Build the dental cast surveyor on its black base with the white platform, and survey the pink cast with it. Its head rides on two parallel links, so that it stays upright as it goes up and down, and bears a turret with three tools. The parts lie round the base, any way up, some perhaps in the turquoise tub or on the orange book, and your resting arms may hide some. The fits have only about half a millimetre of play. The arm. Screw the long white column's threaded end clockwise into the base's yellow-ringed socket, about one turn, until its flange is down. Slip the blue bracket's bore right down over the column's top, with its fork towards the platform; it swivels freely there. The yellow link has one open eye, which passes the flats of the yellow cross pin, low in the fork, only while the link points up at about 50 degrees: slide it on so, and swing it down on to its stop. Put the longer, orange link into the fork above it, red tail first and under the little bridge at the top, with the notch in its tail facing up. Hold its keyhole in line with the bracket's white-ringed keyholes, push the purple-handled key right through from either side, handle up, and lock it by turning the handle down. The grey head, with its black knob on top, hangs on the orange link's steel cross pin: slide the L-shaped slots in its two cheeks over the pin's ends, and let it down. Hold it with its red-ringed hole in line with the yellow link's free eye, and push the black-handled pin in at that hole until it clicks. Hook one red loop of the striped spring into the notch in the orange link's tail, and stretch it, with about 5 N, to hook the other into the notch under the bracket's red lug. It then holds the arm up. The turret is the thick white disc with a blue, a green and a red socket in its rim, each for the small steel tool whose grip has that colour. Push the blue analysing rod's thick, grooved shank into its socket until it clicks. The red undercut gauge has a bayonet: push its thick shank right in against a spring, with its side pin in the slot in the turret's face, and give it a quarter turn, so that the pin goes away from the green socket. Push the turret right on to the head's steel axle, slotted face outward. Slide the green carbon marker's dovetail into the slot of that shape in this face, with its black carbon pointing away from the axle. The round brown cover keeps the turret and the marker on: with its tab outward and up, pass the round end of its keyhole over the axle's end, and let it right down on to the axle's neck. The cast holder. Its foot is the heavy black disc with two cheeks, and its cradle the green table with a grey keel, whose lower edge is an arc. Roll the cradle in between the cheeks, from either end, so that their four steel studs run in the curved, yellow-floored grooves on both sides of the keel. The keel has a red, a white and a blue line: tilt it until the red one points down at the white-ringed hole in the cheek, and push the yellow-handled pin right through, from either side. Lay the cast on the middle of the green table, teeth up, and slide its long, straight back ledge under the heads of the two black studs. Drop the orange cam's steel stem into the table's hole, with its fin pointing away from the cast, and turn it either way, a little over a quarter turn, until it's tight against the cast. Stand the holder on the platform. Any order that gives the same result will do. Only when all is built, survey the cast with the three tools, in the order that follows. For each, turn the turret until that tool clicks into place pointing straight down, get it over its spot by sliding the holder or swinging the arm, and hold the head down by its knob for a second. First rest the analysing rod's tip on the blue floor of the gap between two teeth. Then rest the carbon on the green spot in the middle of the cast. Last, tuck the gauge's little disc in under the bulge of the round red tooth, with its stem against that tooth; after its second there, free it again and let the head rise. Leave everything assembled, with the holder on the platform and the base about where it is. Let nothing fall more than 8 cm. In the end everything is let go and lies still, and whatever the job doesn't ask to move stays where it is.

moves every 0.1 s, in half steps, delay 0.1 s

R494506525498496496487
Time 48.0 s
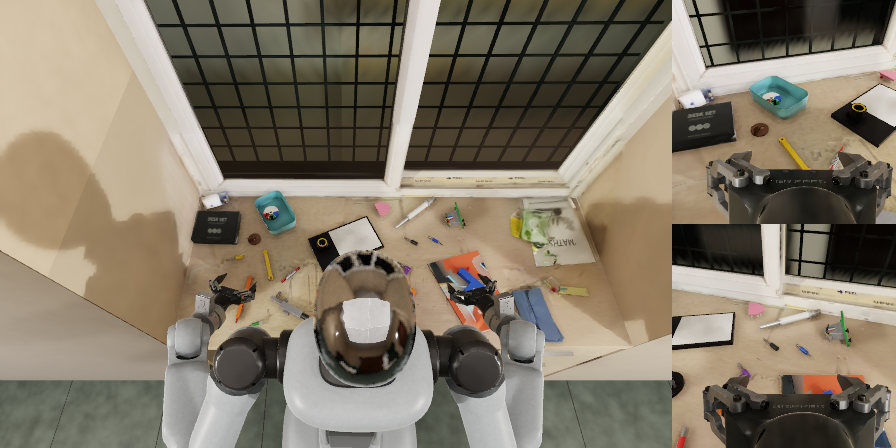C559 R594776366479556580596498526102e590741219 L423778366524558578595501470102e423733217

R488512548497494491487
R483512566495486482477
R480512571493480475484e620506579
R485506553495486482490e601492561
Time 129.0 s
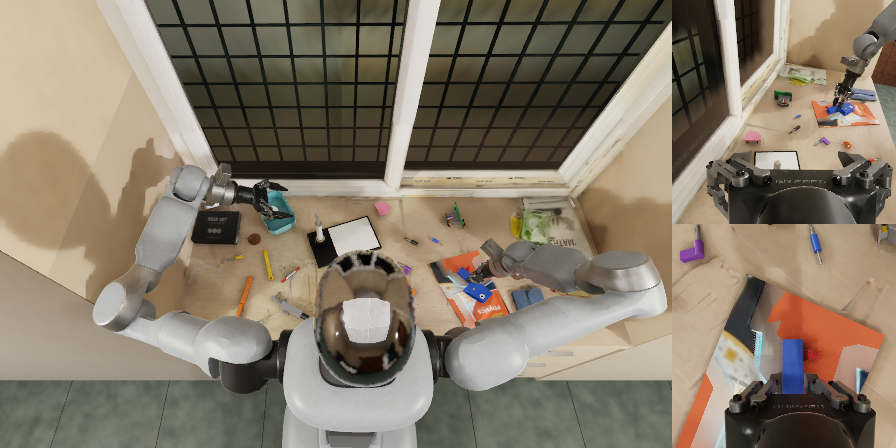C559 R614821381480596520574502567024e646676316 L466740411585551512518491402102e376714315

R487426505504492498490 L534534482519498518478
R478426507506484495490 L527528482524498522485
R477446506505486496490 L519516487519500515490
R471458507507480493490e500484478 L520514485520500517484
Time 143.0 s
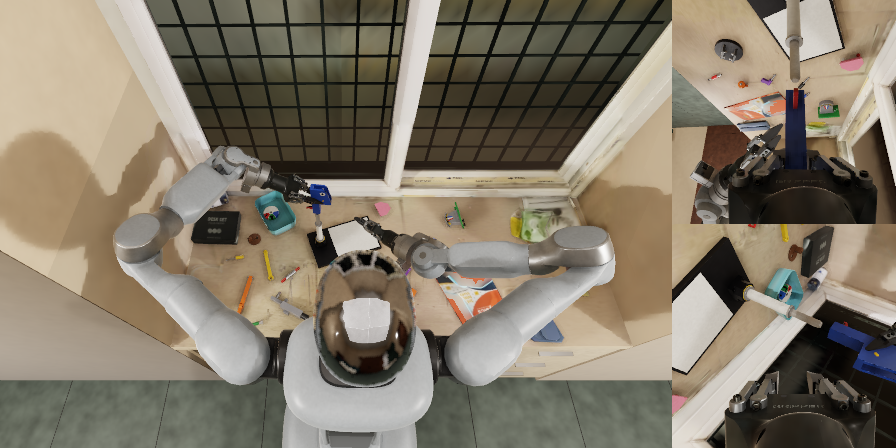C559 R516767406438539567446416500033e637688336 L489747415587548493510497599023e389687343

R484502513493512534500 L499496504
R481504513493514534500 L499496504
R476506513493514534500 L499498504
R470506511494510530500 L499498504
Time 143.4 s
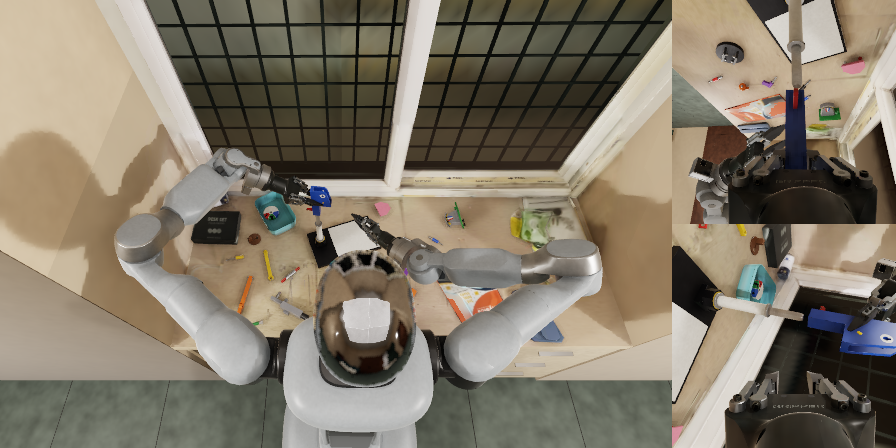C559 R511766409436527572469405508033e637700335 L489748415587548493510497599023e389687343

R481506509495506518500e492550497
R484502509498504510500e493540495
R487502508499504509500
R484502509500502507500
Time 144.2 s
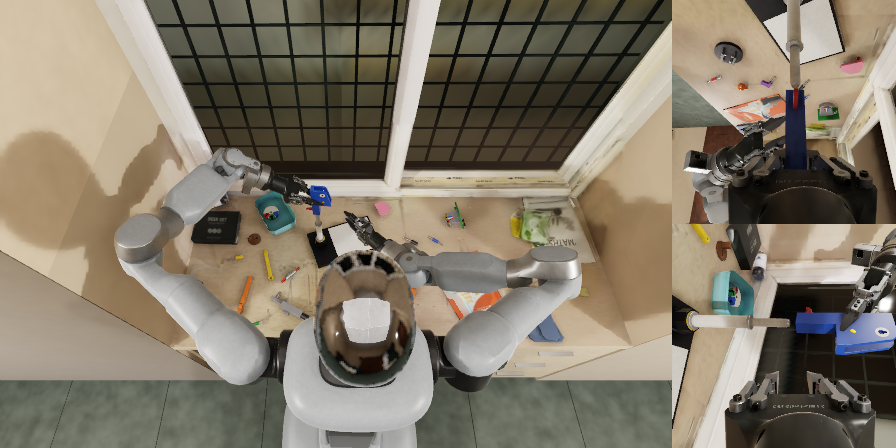C559 R505767411436520574486402514033e634712337 L489748415587548493510497599023e389687343

R491504503e496526492
R496500502
hold
hold
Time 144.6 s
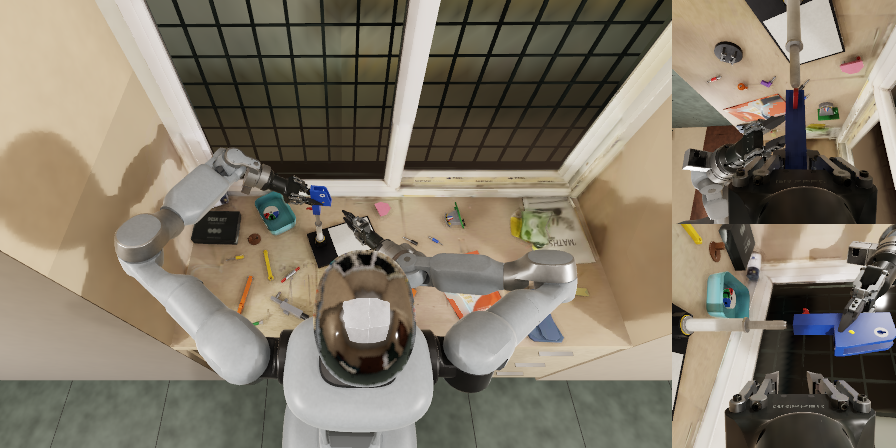C559 R503766412436518575489402514033e633716337 L489748415587548493510497599023e389687344

hold
L500504500
L500508500
L500512500499500502490
L500516500
L500512500
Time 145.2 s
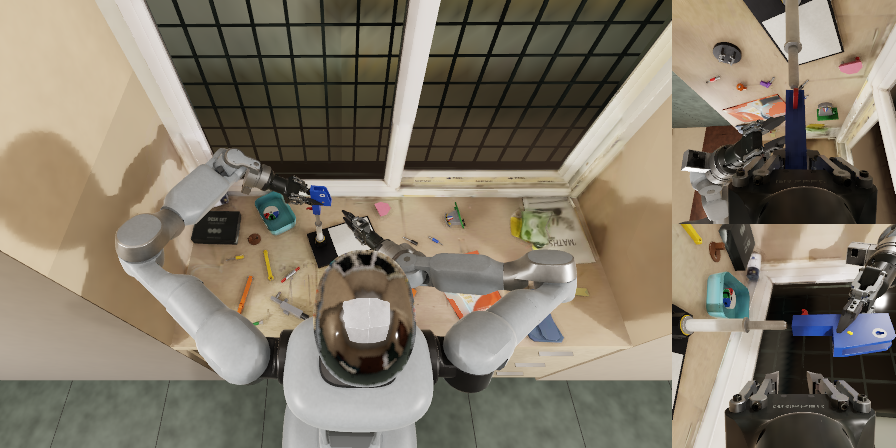C559 R503766412436518575489402514033e633716337 L489749416587548493509496599023e389687344

L500508497
L500506497
L500506497
L500504497
L500504497
L500506497
L500506497
L500504497
L500504497
L501506496
L501506496
L500504497
L500506497
L501508496499502504490
L501508496
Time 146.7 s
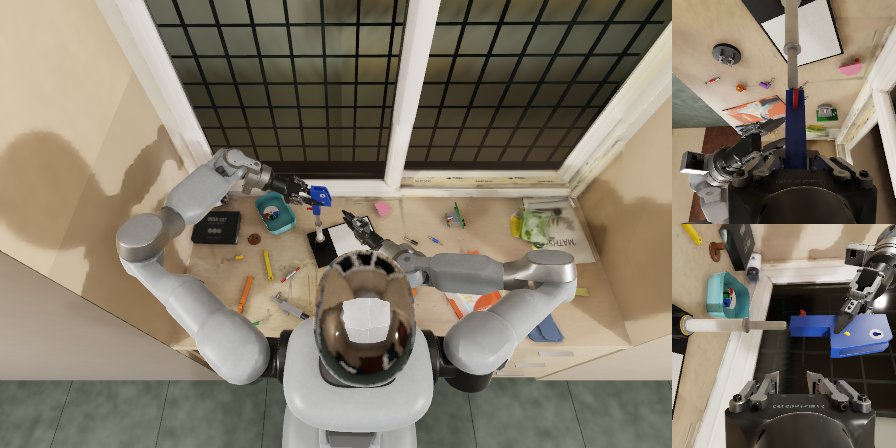C559 R503766412436518575489402514033e633716337 L489750416587549494509497600023e389688344

L501504496
L500504497
L500504497
L501504496
L501504496
L500504497
L500504497
L501504496
L501504496
L500504497
L498504496
L500504497
L501504496
L499504494
L498504496
L498504496
L498506496
L498506496
L498504496
L498504496
L498504496
L498506496
L498506496
L498504499
hold
hold
L500504497
L500504497
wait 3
L498506499
L498508499498500499490
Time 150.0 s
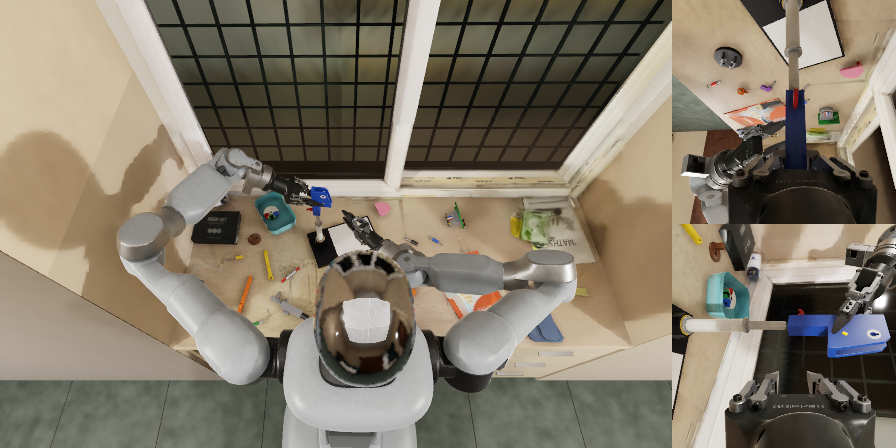C559 R503766412436518575489402514033e633716337 L489751416586550493510497599023e389687344

L500510500
L502508501
L502508501
L500510500
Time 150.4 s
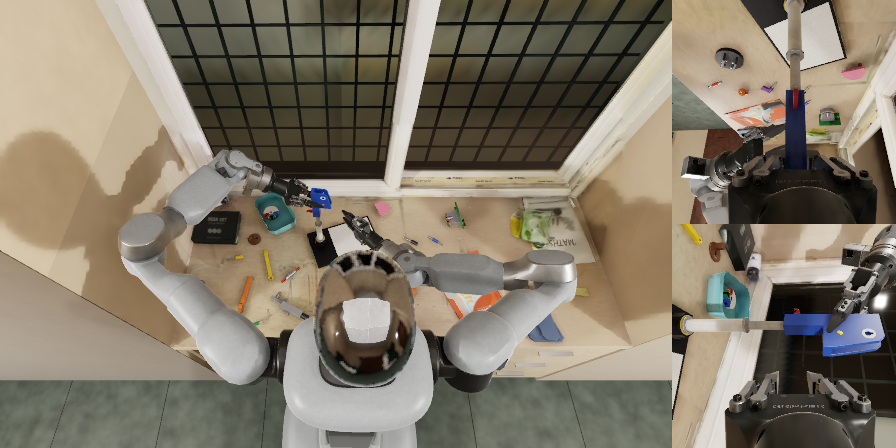C559 R503766412436518575489402514033e633716337 L489752416586550493510498599023e390688345

L500520500
L500528500
L500532500
L500530500
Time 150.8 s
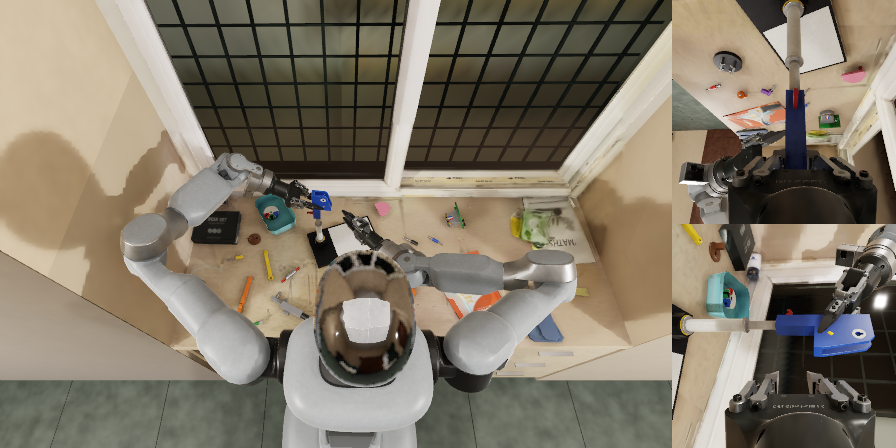C559 R503766412436518575489402514033e633716337 L489755416587549493510497599023e390689345

L500532500
L500532500
L500528500
L500524500
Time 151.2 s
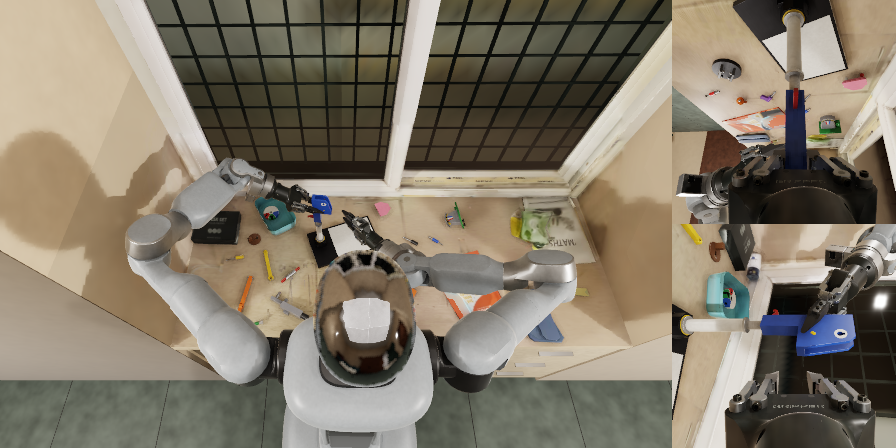C559 R503766412436518575489402514033e633716337 L489762416587549493510498599023e391692346

L500520500
L500514500
L500512500
L500512500
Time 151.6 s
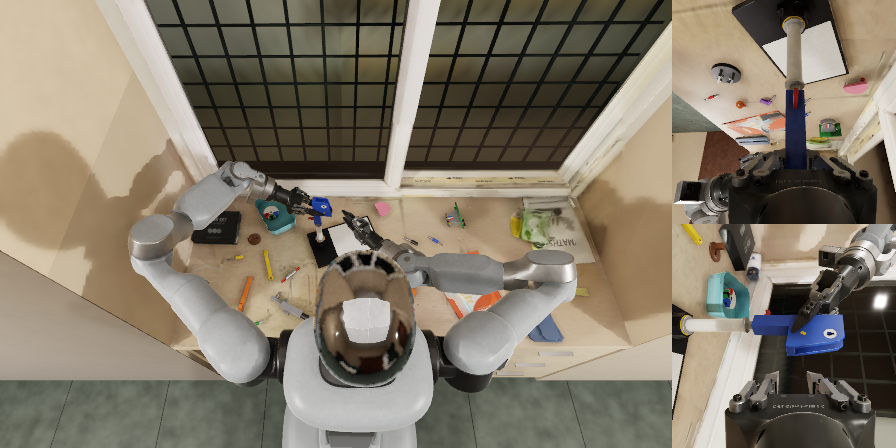C559 R503766412436518575489402514033e633716337 L489765416587549493510498599023e392693347

L500514500
L500516500
L500514500
L500508500
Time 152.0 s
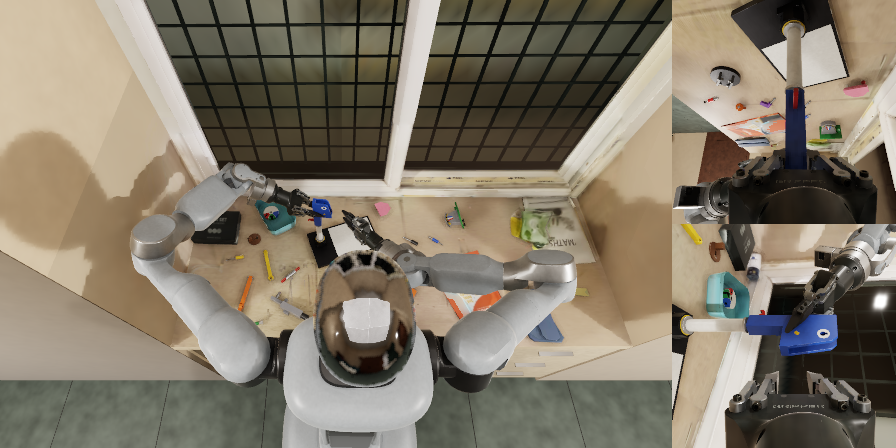C559 R503766412436518575489402514033e633716337 L489767416587549493510498599023e392694347

hold
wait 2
L500502500500500500514
L500502500500500500509
L500502500500500500507
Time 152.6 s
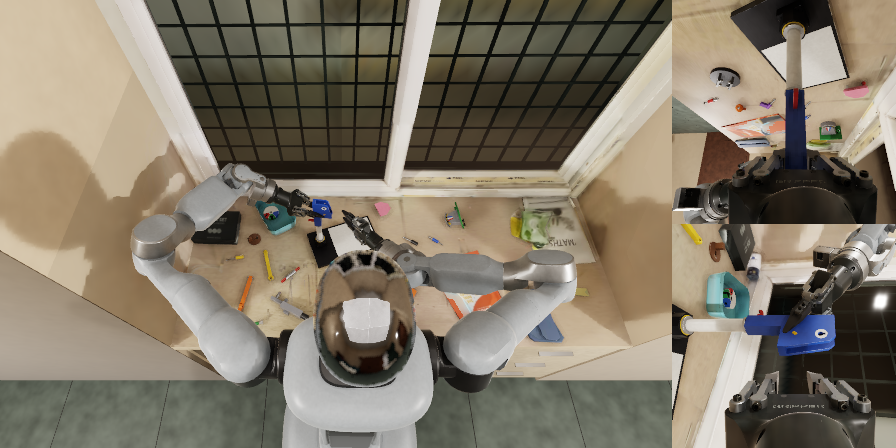C559 R503766412436518575489402514033e633716337 L489768416587549493510498599026e392694348

hold
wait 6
L475484504
L448470508
L448470512
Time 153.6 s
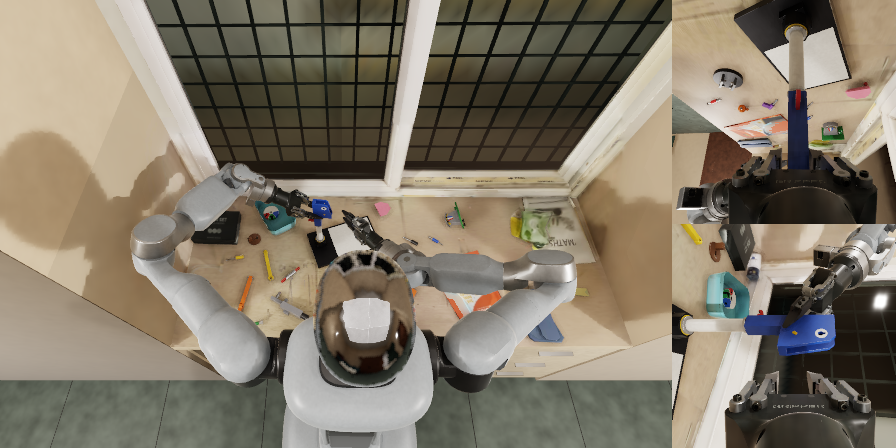C559 R503766412436518575489402514033e633716337 L488767415586550492511498599030e392694347

L449472511
L442468506500496500500
L443470512500494500500
L443482502495482504500
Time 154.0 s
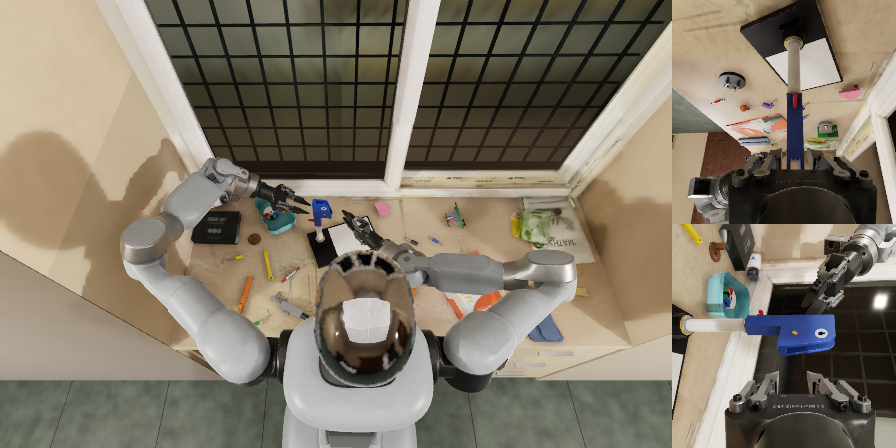C559 R503766412436518575489402514033e633716337 L477762417586550493510498600030e389692344

L440490492491470506500
L444500483491464506500
L463508476491466506500
L473512472490468508500
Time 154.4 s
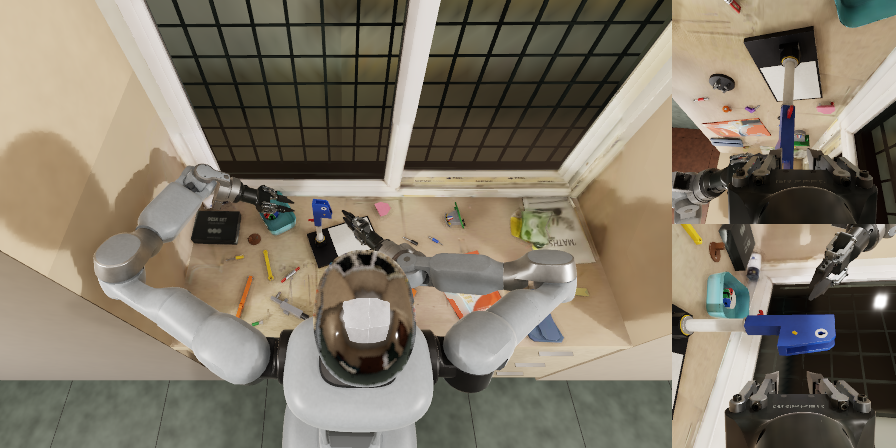C559 R503766412436518575489402514033e633716337 L464759418585553508489502599030e380689332

L475512473490468508500
L479514473491468506500
L482516473491466506500
L483518471491466506500
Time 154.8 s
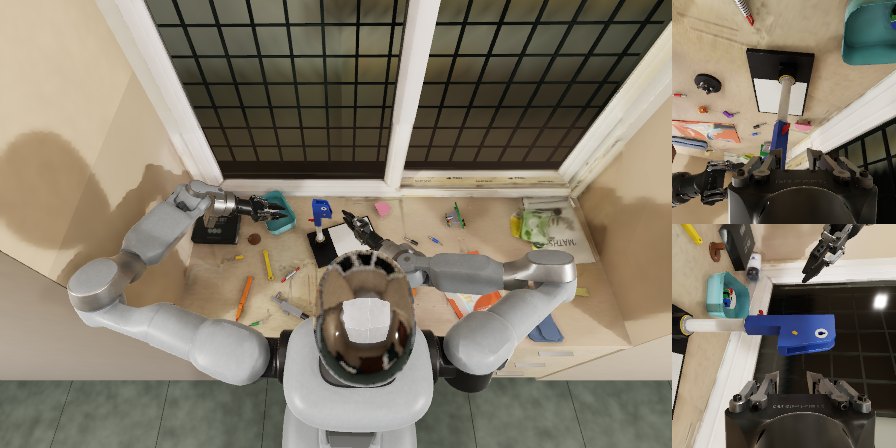C559 R503766412436518575489402514033e633716337 L457763414576559527461507592030e372689314

L486518471491468506500
L485520472489468505500
L487520474489466505500
L485522472490466508500
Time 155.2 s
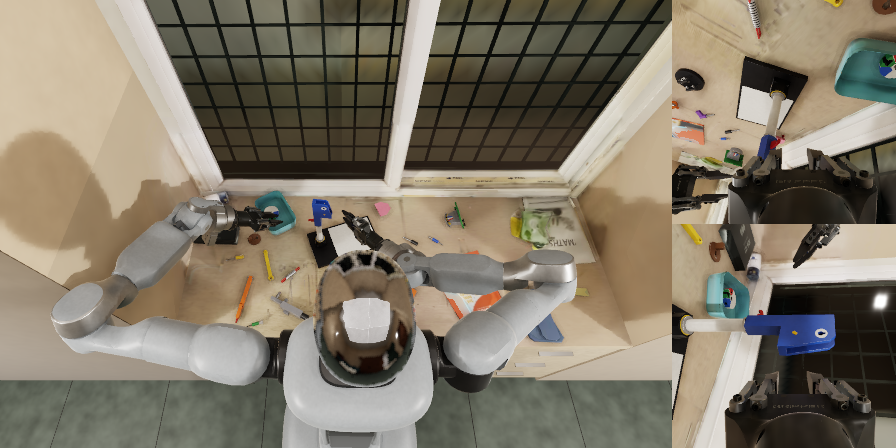C559 R503766412436518575489402514033e633716337 L453767411565564540441510580030e369690303

L488524472490468508500
L489524473491468506500
L488528472491466506500
L489530470490466508500
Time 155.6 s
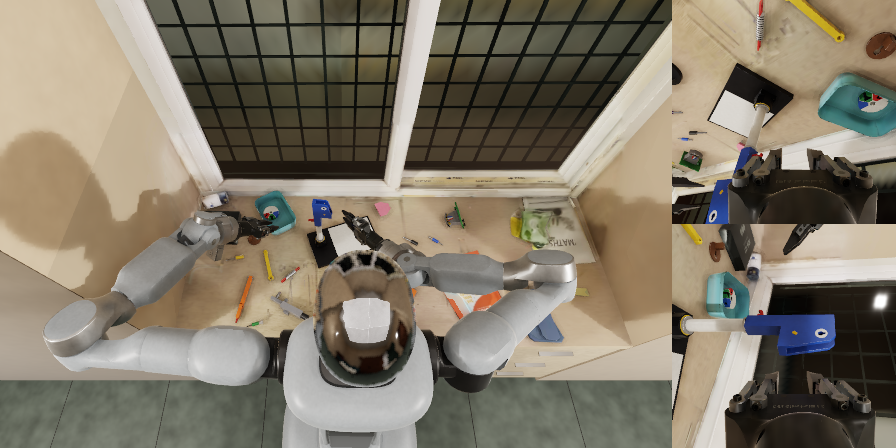C559 R503766412436518575489402514033e633716337 L448772408547571552420511558030e368691294

L489530470488468506500
L489532473489468505500
L487534474490466508500
L489534473490466508500
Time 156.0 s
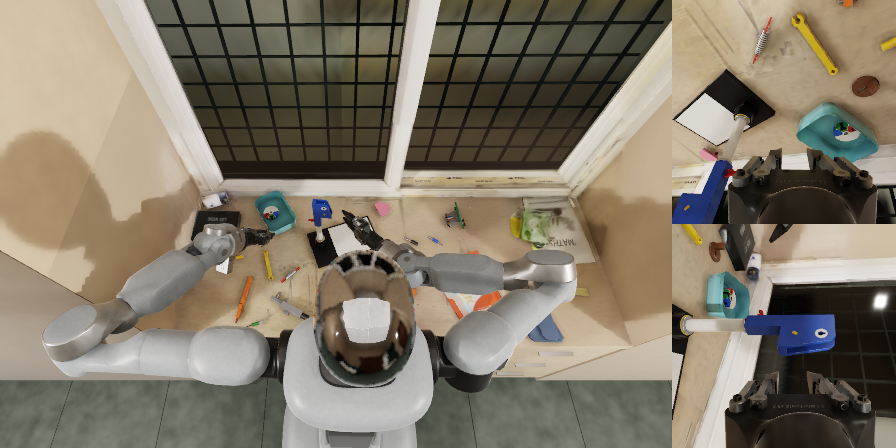C559 R503766412436518575489402514033e633716337 L445777405532576557408510538030e368692292

L494534474491468506500
L491540474491468506500
L490540476490468508500
L489544478490468508500
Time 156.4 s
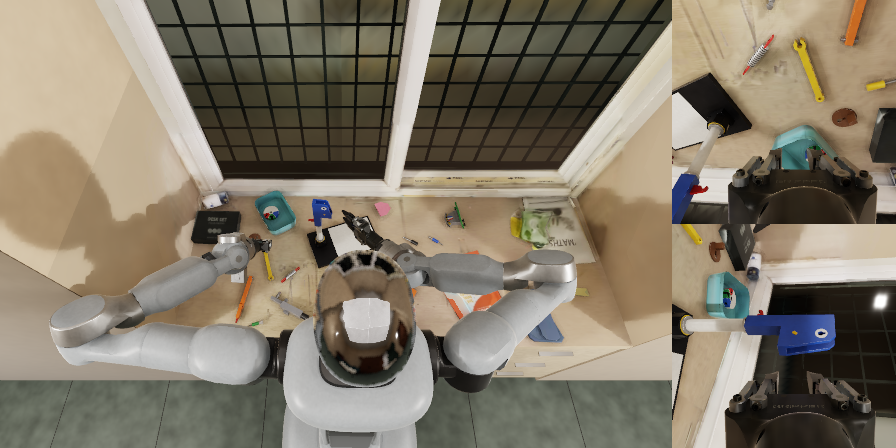C559 R503766412436518575489402514033e633716337 L440786401510581557401506509030e369692299

L490546479491468506500e513526555
L489558478490466508500e515536559
L490562483491464506500
L490564493492476504500
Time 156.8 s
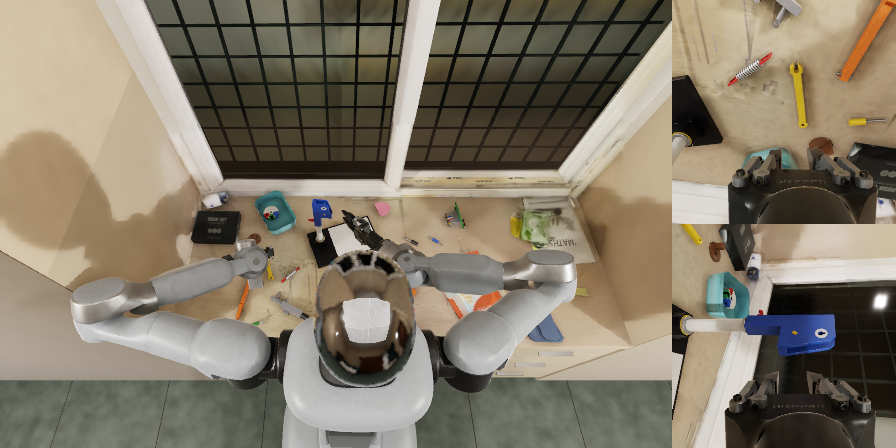C559 R503766412436518575489402514033e633716337 L438795398493585553401501486030e371695310

L490558500495486504500
L488552499498490503500
L492540497499494502500
L493532500
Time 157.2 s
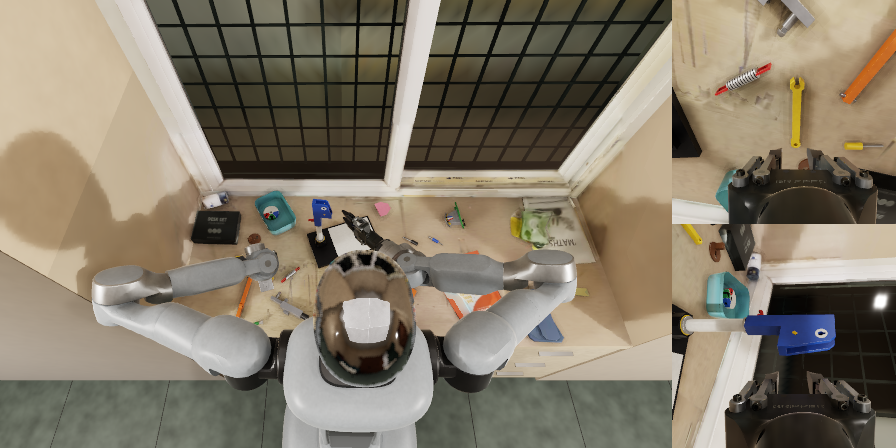C559 R503766412436518575489402514033e633716337 L436807397484586548404498473030e375700321

L498526503
L498524503
L499520502
L499516502
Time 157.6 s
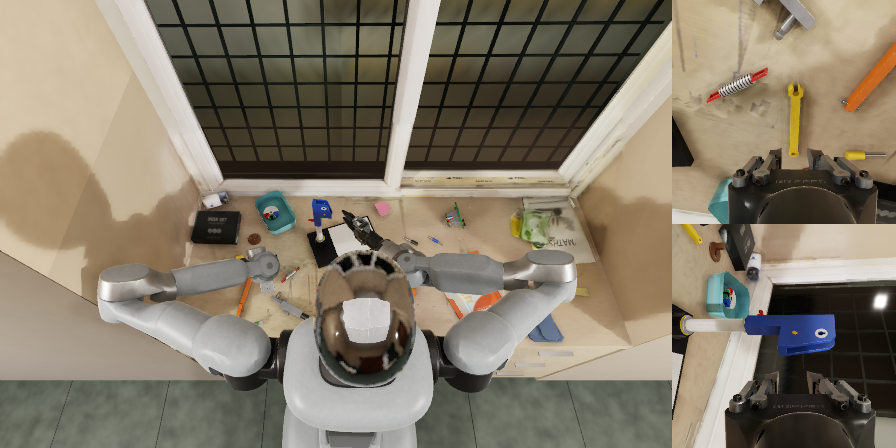C559 R503766412436518575489402514033e633716337 L436811398484586548404497472030e376702323

L499514502
L499514502
L500514500
L500510500
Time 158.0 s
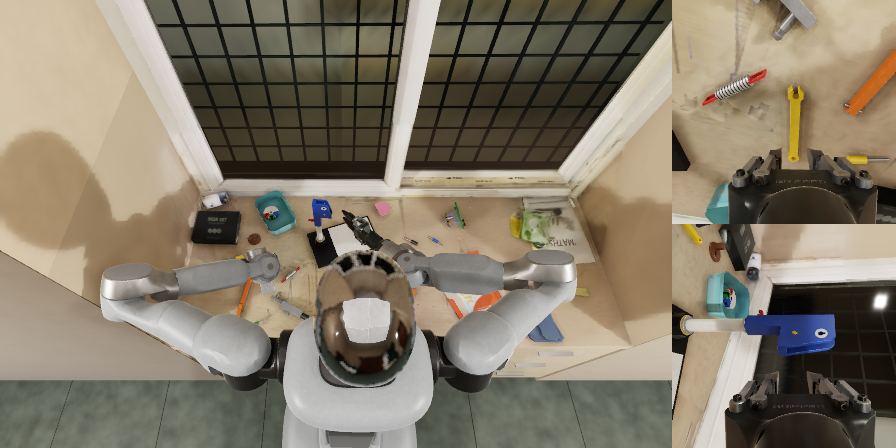C559 R503766412436518575489402514033e633716337 L435814398483586548404497472030e377703324

L500506500
hold
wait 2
L500508500
L498516503
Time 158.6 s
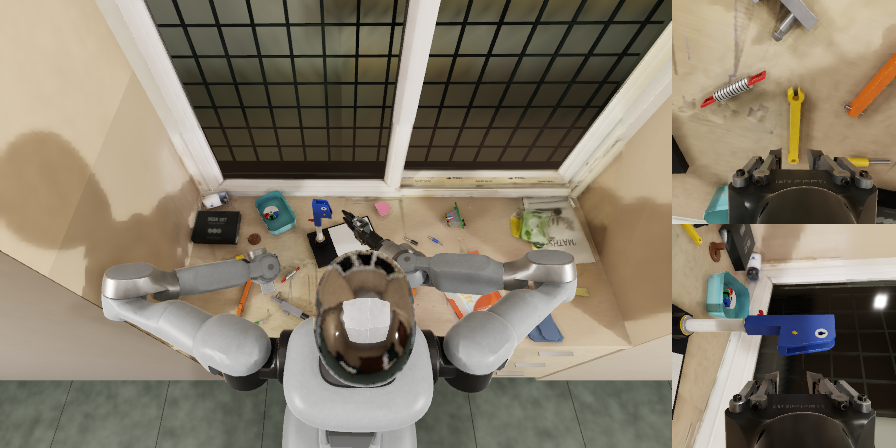C559 R503766412436518575489402514033e633716337 L435816398484586548404497472030e377703324

L497520505
L495518507
L497518505
L497516505
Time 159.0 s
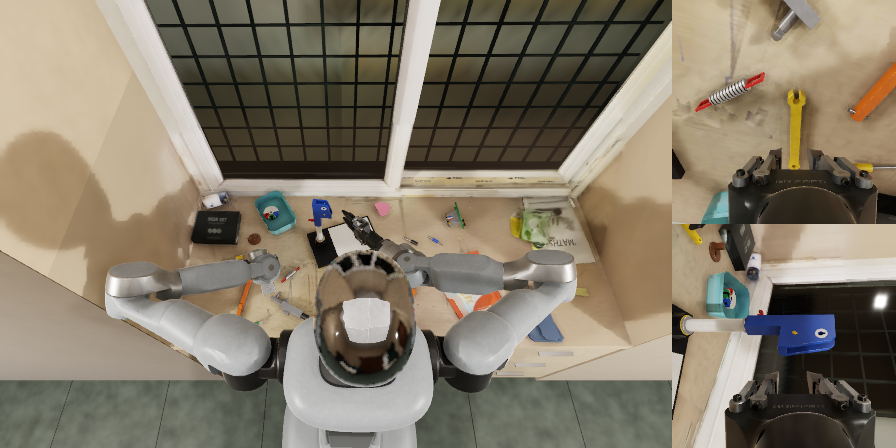C559 R503766412436518575489402514033e633716337 L435819399484586548404497472030e378705326

L498512503
L498510503
L499512502
L499514502
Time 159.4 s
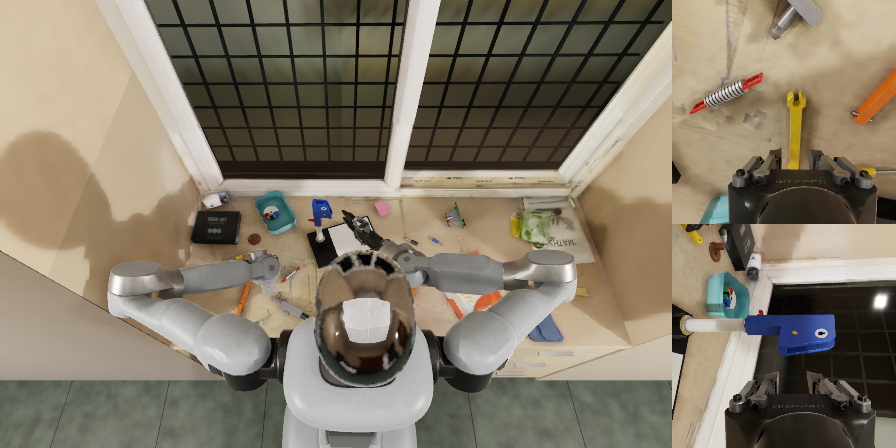C559 R503766412436518575489402514033e633716337 L435822400484586548404497472030e379705327

L499508502
L498506503
L498506503
L499504502
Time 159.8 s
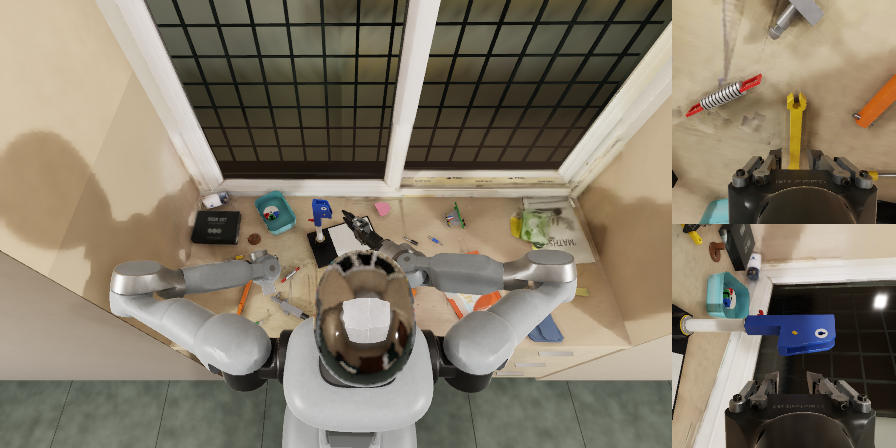C559 R503766412436518575489402514033e633716337 L434823401484586548404497472030e379706327

hold
hold
hold
L501502498500498500470
L501502498500498500470
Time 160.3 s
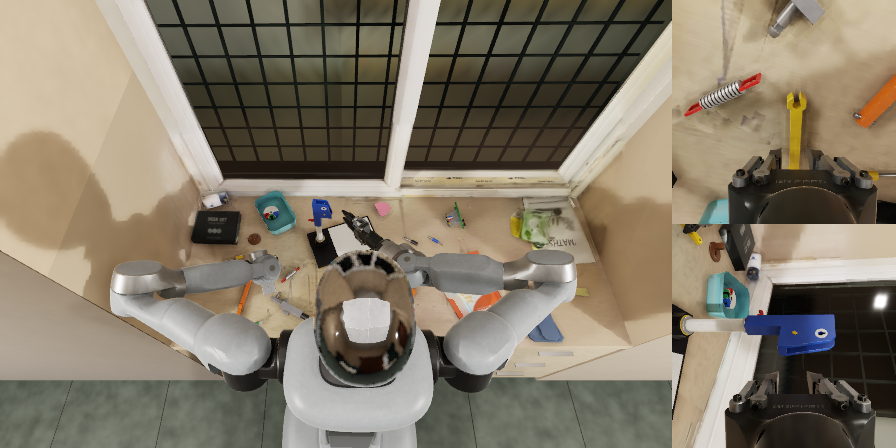C559 R503766412436518575489402514033e633716337 L435823401484586548404497472025e379706328

L497502498500500500480
L497500498500500500490
L497500498500500500490
L497500498500500500490
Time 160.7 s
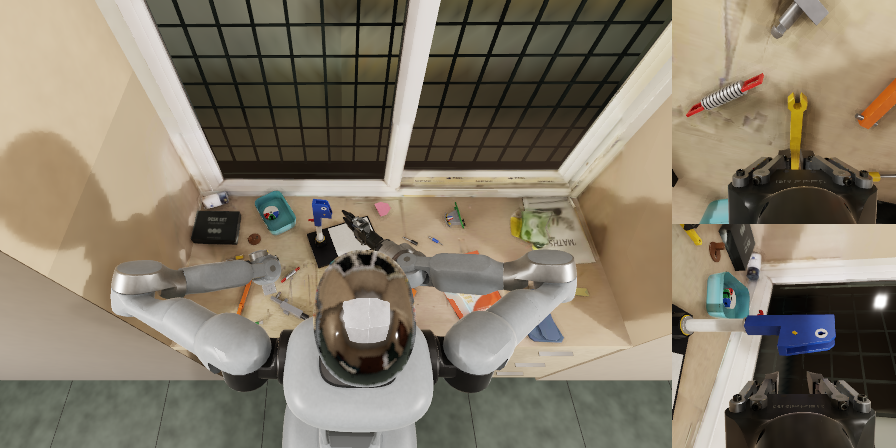C559 R503766412436518575489402514033e633716337 L435824401484586549404498472012e379706328

hold
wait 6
L500472500
L500442500
L512422504496496492490
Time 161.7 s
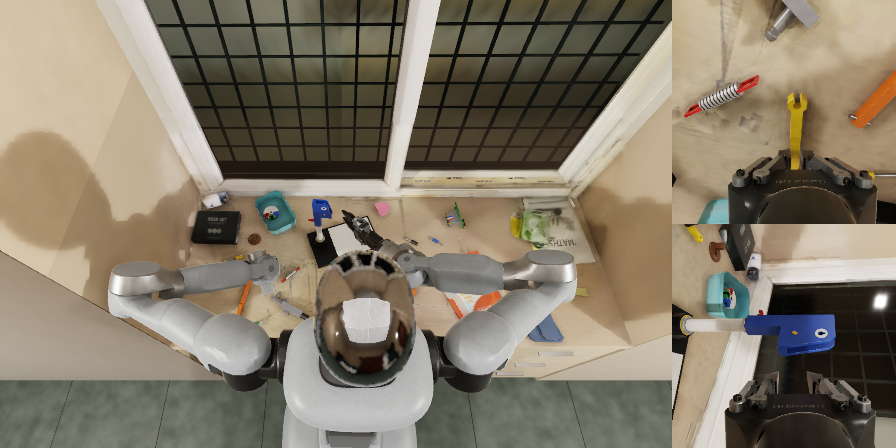C559 R503766412436518575489402514033e633716337 L434821400483586548404497472012e378705326

L523422502490494486490
L519438508494496488490
Re501514491 L523448506490494483490
Re502516490 L529450501481490475490
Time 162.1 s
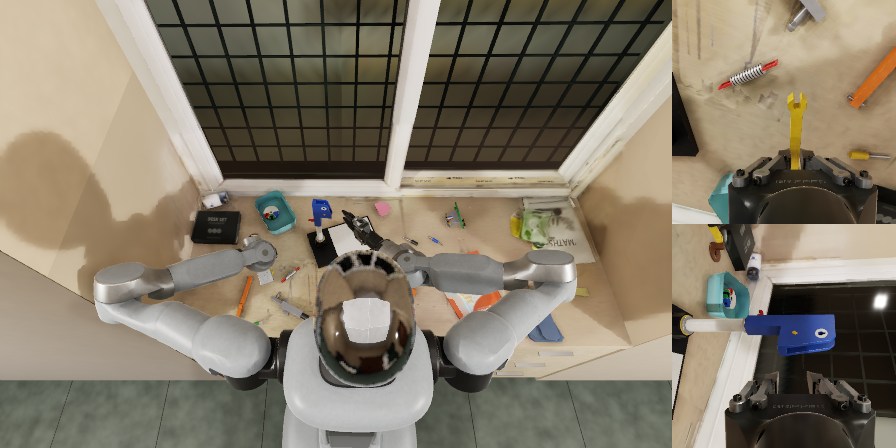C559 R502766412436518575489402514033e633716337 L437808399489591540405503468012e376700322

R503502502 L531442512481488472490
R503502502 L527446514481486472490e497498491
R504502501 L525452513479486473490e498502496
L524456512479486473490
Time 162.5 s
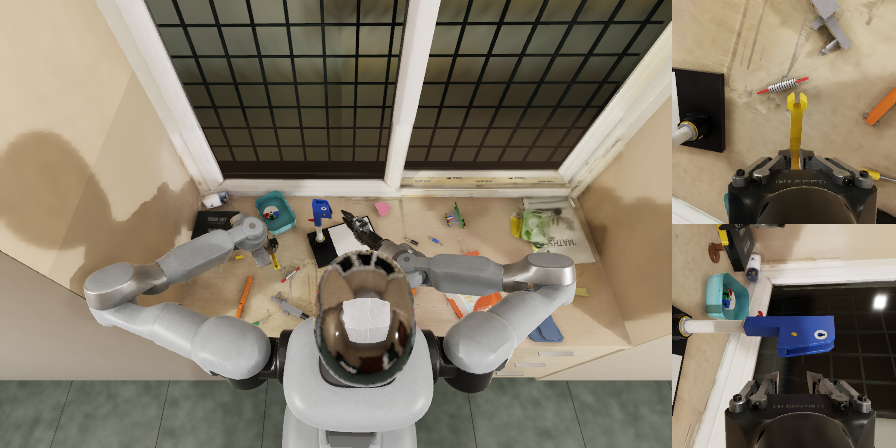C559 R502766412436518575489402514033e633718335 L444799398506597524410516459012e374697319

L524458512479486473490
Re504514488 L525458513479486473490
Re503516485 L525462513477486474490
L525464513477486474490
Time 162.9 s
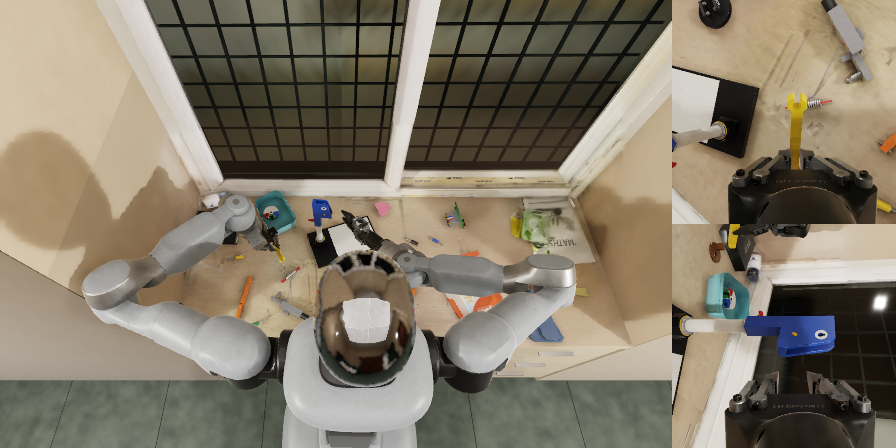C559 R502766412436518575489402513033e633719335 L449792398522597511418524448012e375697320

L524464514478486475490
L525464513478486475490
L526464511476486476490
L525466513476486476490
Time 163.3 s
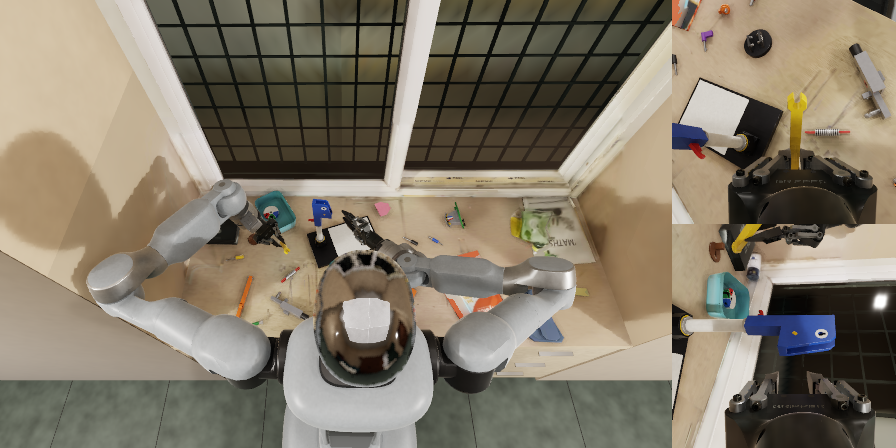C559 R503767412436518575489402514033e633720334 L456784398542591494430528434012e377697324

Re501516488 L524466514476486476490
Re502518487 L524468512476486476490
L524472512476484476490
L525472510476484476490
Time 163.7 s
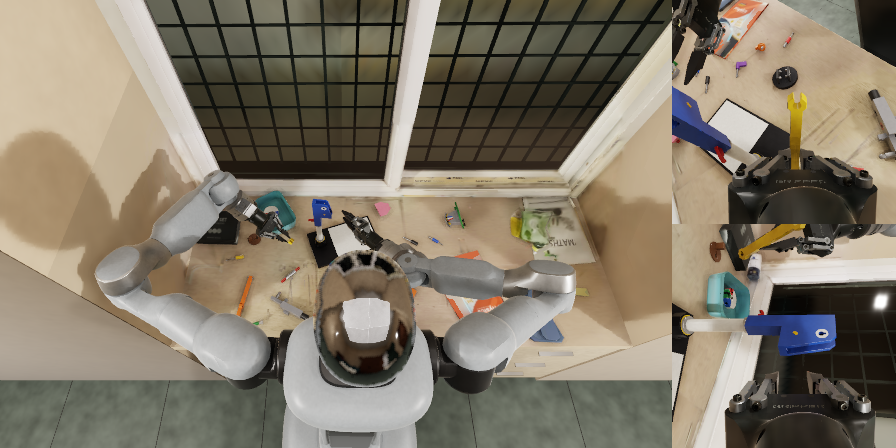C559 R503767412436518575489402514033e634722332 L462778399559579483442527423012e379699329

L525472510474486477490
L525472510474486477490
L526472511473486476490
Re500516490 L526474508472486478490
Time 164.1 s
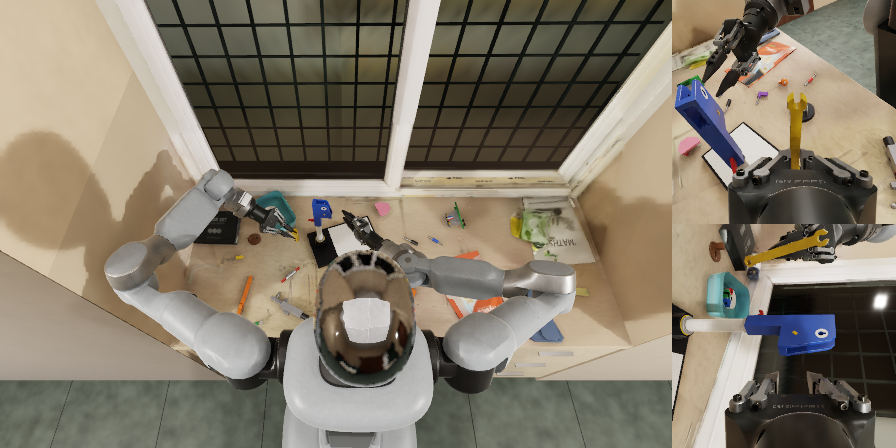C559 R503767412436518575489402514033e634722332 L468772400574563476455520413012e381701333

Re499518487 L528474509473484479490
L526474508473484479490
L524474507472486478490
L527474507472488478490e513510516
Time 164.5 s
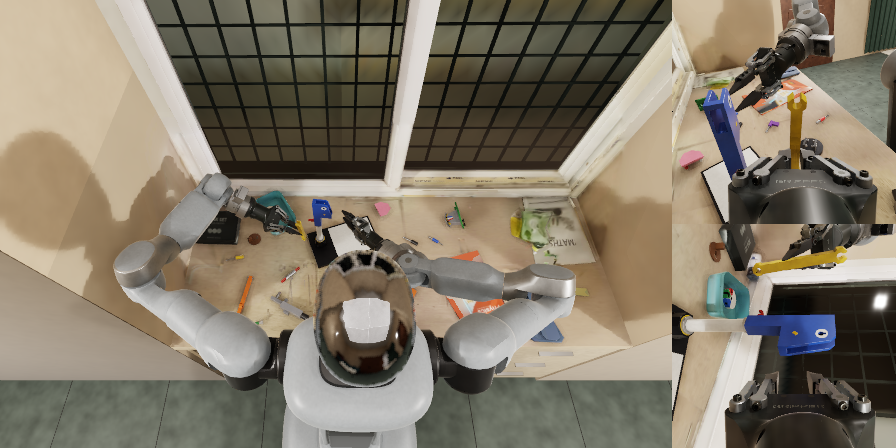C559 R503767412436518575489402514033e634724330 L473767401586544474467507406012e384705335

L526474508472486478490e512510514
Re500514490 L526478508470488479490
Re498516489 L525478506470488479490
L528478505470488479490
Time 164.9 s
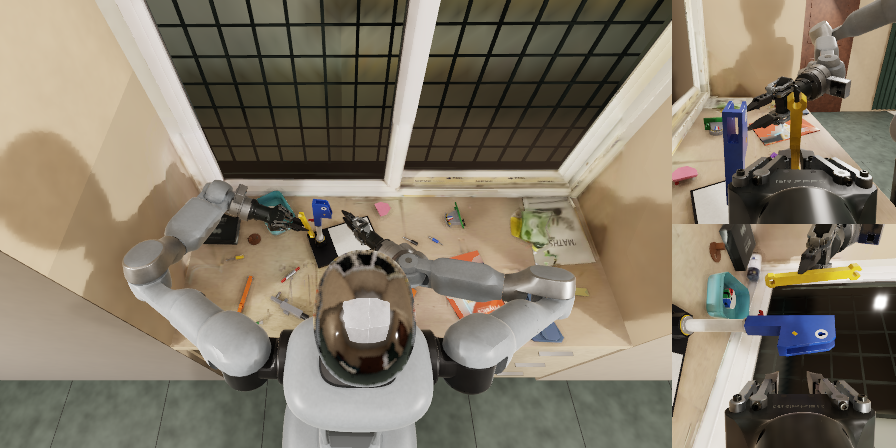C559 R503766412436518575489402514033e634725329 L479762402594524475476491403012e386708337

L517484504484492489490
L517486504485494490490
L518480505483492486490
Re499514492 L518486503482494487490
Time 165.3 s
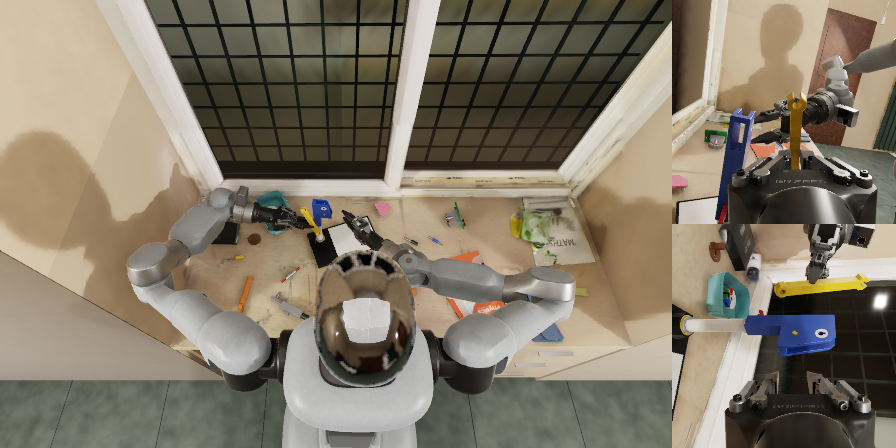C559 R503766412436518575489402514033e634726328 L482759402597510479481479404012e387711337

Re498516489 L513490502489496492490
L512488504493498493490
L512488504490496493490
L512488504489496492490
